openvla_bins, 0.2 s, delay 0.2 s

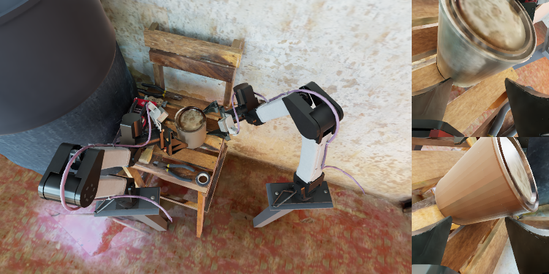R -2 -53 932, -93 35 10, -36 -86 -35, 87. L -101 6 903, 85 -24 46, 52 46 -72, 87. Camera 868, 0 -45 -89

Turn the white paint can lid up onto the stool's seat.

128 128 128 128 129 128 255 128 128 128 128 128 128 255
